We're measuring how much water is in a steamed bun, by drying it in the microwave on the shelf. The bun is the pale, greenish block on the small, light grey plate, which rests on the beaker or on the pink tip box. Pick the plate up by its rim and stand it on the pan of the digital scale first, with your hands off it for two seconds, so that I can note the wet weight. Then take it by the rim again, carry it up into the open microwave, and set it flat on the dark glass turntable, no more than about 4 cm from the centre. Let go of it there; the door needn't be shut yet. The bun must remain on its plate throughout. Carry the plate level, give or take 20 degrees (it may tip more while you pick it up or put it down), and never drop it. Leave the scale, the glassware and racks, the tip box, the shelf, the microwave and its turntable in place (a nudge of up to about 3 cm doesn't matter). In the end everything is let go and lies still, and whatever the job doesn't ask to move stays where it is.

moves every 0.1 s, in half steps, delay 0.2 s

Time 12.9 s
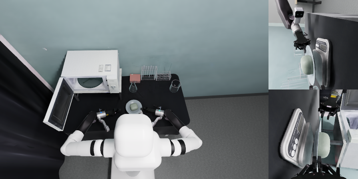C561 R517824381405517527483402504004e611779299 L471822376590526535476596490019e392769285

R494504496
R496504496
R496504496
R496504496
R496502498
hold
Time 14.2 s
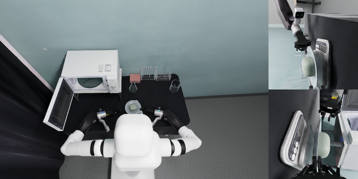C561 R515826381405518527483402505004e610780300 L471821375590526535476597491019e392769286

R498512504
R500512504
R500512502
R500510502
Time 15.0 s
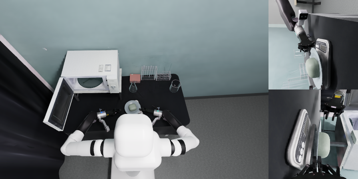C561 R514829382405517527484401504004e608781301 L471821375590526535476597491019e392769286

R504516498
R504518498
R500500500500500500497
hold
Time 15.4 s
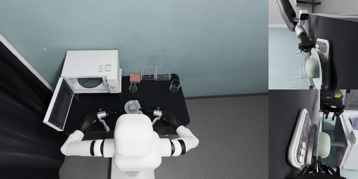C561 R514830382405515527485401504004e607782302 L471821375590526535476597491019e392769286

hold
hold
hold
R502500500500500500514
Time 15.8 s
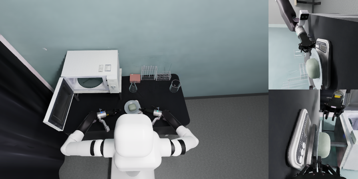C561 R514830382405515527485401504004e607782302 L471821375590526535476597491019e392769286

R502498500500500500507
R510498498
R522502495
R539496490
R549492486
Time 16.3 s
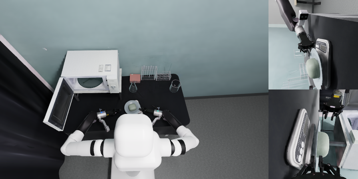C561 R516829382405515527485401504010e609780301 L471821375590526535476597491019e392769286

R561486483500500500520
R567480481500500500520
R557484485500500500514
R551484486500500500533
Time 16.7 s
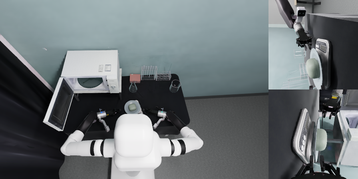C561 R527827378405515527485401504027e614776298 L471821375590526535476597491019e392769286

R545484486500500500531
R543486490500500500520
R530490491
R526492493500500500510
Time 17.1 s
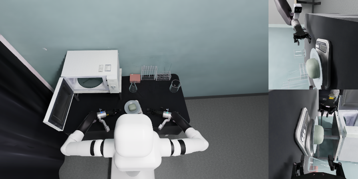C561 R536824376405515527485401504059e619771295 L471821375590526535476597491019e392769286

R522494495500500500510
R518494495500500500507
R516494497
R516494497
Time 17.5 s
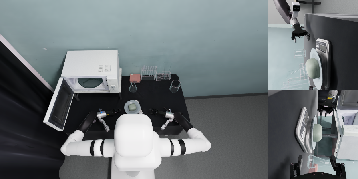C561 R541823375405515527485401504069e621768294 L471821375590526535476597491019e392769286

R514494497
R514496495
R512496497
R506498498
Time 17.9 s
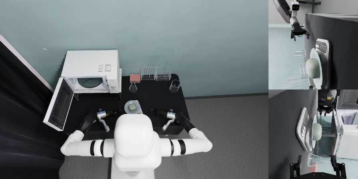C561 R544822374405515527485401504069e622767294 L471821375590526535476597491019e392769286

hold
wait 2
L510514504502502494500
L520530507505502488500
L533536514503500488500
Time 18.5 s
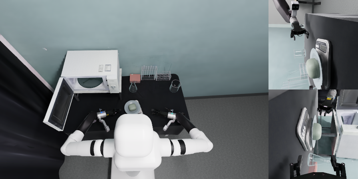C561 R544822373405515527485401504069e623766293 L472822376591524535477597492019e394771287

L541530518502498490500
L529514515502498494500
L524508511
L525506515
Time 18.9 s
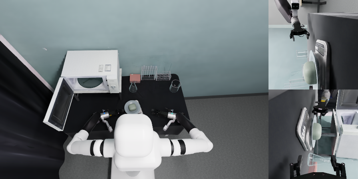C561 R544822373405515527485401504069e623766293 L479828377592517535484599494019e400777290

L522504509
L514502507
L512504509
L510502506500500500481
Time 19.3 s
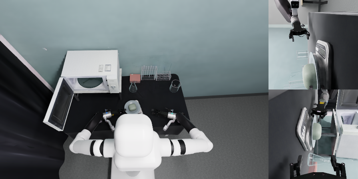C561 R544822373405515527485401504069e623766293 L483829379592517535484599494019e402780291

L504500504500500500481
L498500502500500500490
hold
L498498502
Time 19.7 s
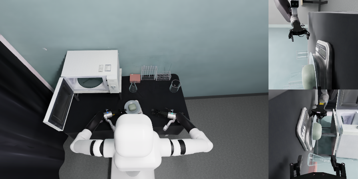C561 R544822373405515527485401504069e623766293 L484829380592517535484599494003e403780292

L498496502
L500490502
L500486502
L498476502
L496470500
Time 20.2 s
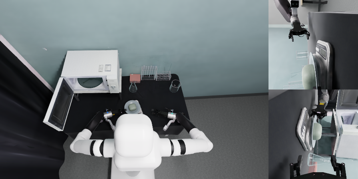C561 R544822373405515527485401504069e623766293 L484828380592517535484599494003e402780292

L496478500
L498490500
hold
L498496502
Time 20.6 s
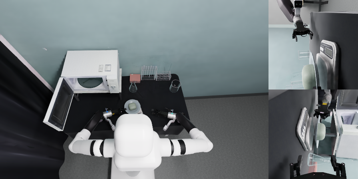C561 R544822373405515527485401504069e623766293 L484825380592517535484599494003e401778290

L498498502
L498498502
hold
L480486489500492500498
L465472474500486500498
L444460455500478502498
L433450443500472502498
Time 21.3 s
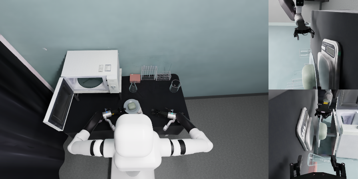C561 R544822373405515527485401504069e623766293 L481821378590516540485599493003e397774285

L423448436498472502498
L423446436498474502498
L419446442498474502498
L419448442496476502498
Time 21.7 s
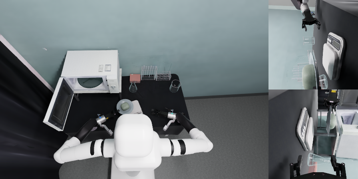C561 R544822373405515527485401504069e623766293 L465809369579516560487599491003e385753275

L418452448496478504498
L424456450494480506498
L422458456492480508498
L413446470496474506498
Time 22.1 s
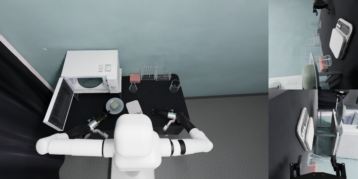C561 R544822373405515527485401504069e623766293 L447795362565514575491599489003e380718285

L412434496500470504498e532410491
L413432512498468502498e531418469
L418426538502468502498
L423428555502470502498
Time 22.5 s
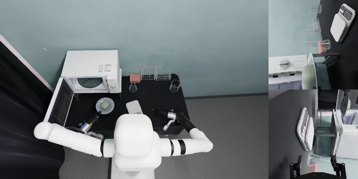C561 R544822373405515527485401504069e623766293 L429784360547518586493598483003e387696293

L443444555500478502498e513464439
L455456556502484502498e503484438
L461458556504486500498
L476472537502490500498
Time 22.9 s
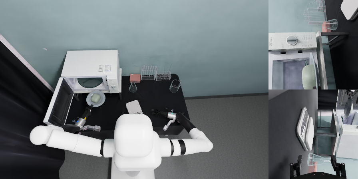C561 R544822373405515527485401504069e623766293 L416774370531520593494598481003e391686285

L480478539500494502498e492510464
L473480555498492502498e486522459
L467470569502488502498
L482476545502494500498
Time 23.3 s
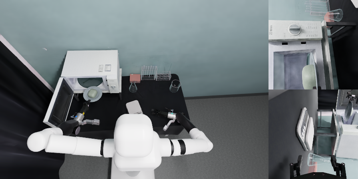C561 R544822373405515527485401504069e623766293 L410770380524522595495598479003e390687279

L486484545498494500498e483530477
L481490559494492502498e475546477
L481476575500490502498
L488480549
